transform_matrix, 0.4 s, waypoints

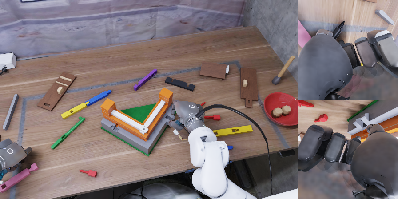R 462 -92 114, 30 19 -93, -83 52 -17, 25, tips -31 -140 247, -30 -176 249, -8 -135 151, 11 -139 143, 32 -146 135. L 454 496 24, 25 29 -92, 82 -57 5, 26, tips -21 150 240, -20 183 240, 0 141 147, 18 145 139, 35 150 128. Camera 48 86 883, 55 -12 -83, -21 -98 0
right matrix: -0.459 -0.835 0.304 0.462 -0.831 0.524 0.186 -0.092 -0.315 -0.167 -0.934 0.114; gripper: 0.025; thumb: -0.031 -0.140 0.247; index: -0.030 -0.176 0.249; middle: -0.008 -0.135 0.151; ring: 0.011 -0.139 0.143; little: 0.032 -0.146 0.135
left matrix: 0.510 0.823 0.251 0.454 0.772 -0.567 0.287 0.496 0.378 0.047 -0.924 0.024; gripper: 0.026; thumb: -0.021 0.150 0.240; index: -0.020 0.183 0.240; middle: 0.000 0.141 0.147; ring: 0.018 0.145 0.139; little: 0.035 0.150 0.128

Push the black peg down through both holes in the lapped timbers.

right matrix: -0.456 -0.836 0.304 0.463 -0.832 0.522 0.187 -0.092 -0.315 -0.168 -0.934 0.114; gripper: 0.024
left matrix: 0.499 0.829 0.252 0.456 0.781 -0.556 0.283 0.497 0.375 0.055 -0.926 0.006; gripper: 0.012; thumb: -0.019 0.155 0.237; index: -0.019 0.176 0.237
